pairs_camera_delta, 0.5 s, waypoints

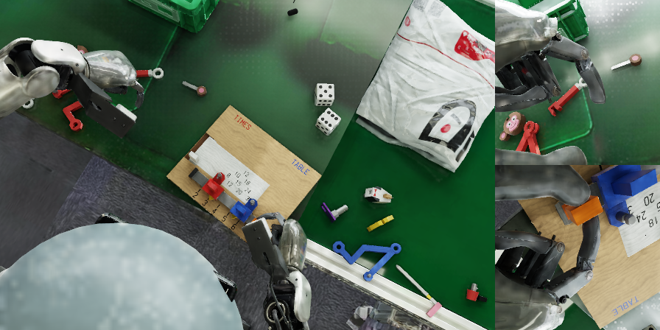R 20 123 1115, -68 -35 65, 62 -75 24, 10, tips 89 106 103, 39 129 129, 15 103 70, -4 109 76, -20 104 68. L -249 -113 1063, 2 56 83, -80 51 -32, 39, tips 96 -102 97, 41 -150 135, 15 -102 70, -3 -112 70, -17 -107 70. Camera 1157, 0 -27 -96

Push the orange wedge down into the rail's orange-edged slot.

R: position x=+0 y=+1 z=+2 rotation rx=-0.4 ry=+0.0 rz=+0.1 grip=+14 thumb thumb_x=+1 thumb_y=-2 thumb_z=+1 index index_x=+0 index_y=+6 index_z=+3 middle middle_x=+0 middle_y=+0 middle_z=+0 | L: position x=+0 y=+0 z=+0 rotation rx=+0.2 ry=+0.0 rz=-0.2 grip=+3 thumb thumb_x=-1 thumb_y=-1 thumb_z=+0 index index_x=+0 index_y=+0 index_z=+0
